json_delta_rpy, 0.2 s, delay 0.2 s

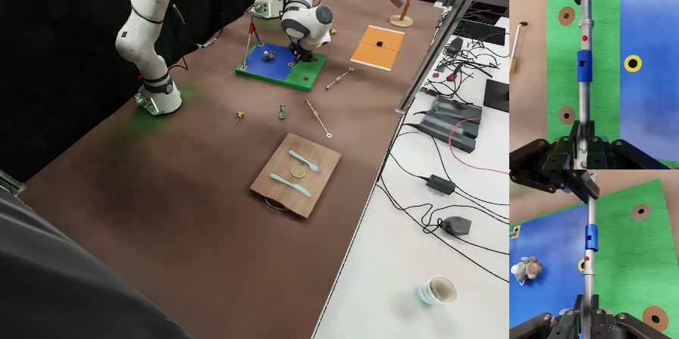R 444 -39 115, -40 40 -83, 92 12 -38, 11. L 419 117 116, 29 -11 -95, -95 -13 -28, 11. Camera 880 -1118 845, -31 47 -83, 85 52 -2

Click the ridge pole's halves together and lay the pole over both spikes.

{"right": {"position": {"x": -0.8, "y": 1.6, "z": -0.2}, "grip": 0.00}, "left": {"position": {"x": 0.1, "y": 1.5, "z": -0.4}, "rotation": {"roll": 0.1, "pitch": 0.0, "yaw": 0.0}, "grip": 0.00}}
